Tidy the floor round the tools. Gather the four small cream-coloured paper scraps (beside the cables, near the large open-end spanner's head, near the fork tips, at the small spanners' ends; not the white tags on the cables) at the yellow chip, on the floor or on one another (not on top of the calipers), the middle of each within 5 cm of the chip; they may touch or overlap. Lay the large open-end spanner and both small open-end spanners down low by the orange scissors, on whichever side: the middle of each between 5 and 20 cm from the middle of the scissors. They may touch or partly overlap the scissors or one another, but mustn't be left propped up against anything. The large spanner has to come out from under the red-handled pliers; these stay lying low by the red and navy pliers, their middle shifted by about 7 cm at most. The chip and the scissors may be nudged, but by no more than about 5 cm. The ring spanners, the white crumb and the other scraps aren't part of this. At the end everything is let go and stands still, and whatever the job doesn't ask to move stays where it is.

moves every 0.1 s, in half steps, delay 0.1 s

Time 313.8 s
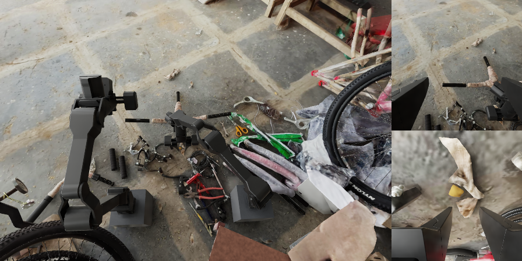C563 R486773362500593462600500501032 L429660371497564577600501503087

R556466502510536495500
R587488489517562491500
R618506475521584485500
R628506476525592485500
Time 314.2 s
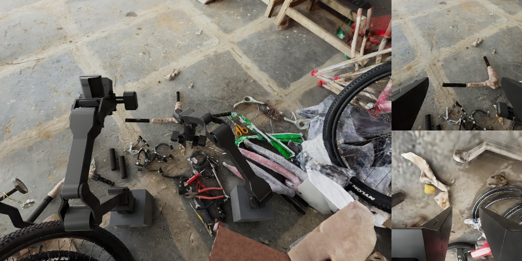C563 R498767362495596471596497472032 L429660371497564577600501503087

R631504475525592487500
R631504475525590487500
R599506482520570489500
R571512488515550492500
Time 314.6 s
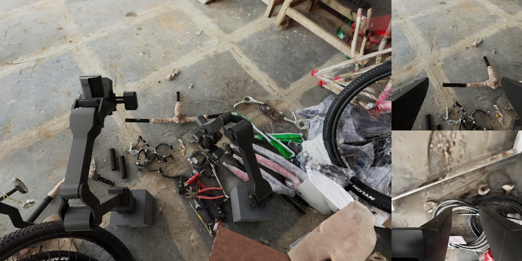C563 R523767356494600492561497421032 L429660371497564577600501503087

R532522497507524496500
R513530500502508499500
R499520502
R500508500
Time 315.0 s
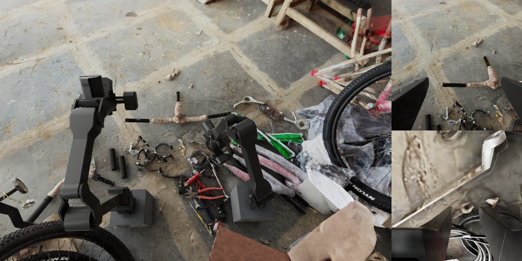C563 R529771355496600498548500412032 L429660371497564577600501503087

hold
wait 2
R500504500500506500500
R498506499500510500500
R496508499500512500500
